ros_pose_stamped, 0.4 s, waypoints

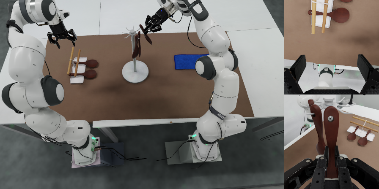R 572 -35 360, -51 76 -39, 83 56 1, 15. L 487 443 345, -20 -2 -98, 15 -99 -1, 88. Camera -240 -7 1156, 43 1 -90, -3 -100 -2
right_pose: {position: {x: 0.5720, y: -0.0349, z: 0.3604}, orientation: {x: -0.389, y: -0.739, z: -0.260, w: 0.485}}
right_gripper: {position: 0.0147}
left_pose: {position: {x: 0.4875, y: 0.4430, z: 0.3447}, orientation: {x: 0.992, y: 0.074, z: -0.099, w: 0.003}}
left_gripper: {position: 0.0878}

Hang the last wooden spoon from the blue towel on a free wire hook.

right_pose: {position: {x: 0.5700, y: -0.0323, z: 0.3559}, orientation: {x: -0.390, y: -0.737, z: -0.264, w: 0.485}}
right_gripper: {position: 0.0004}
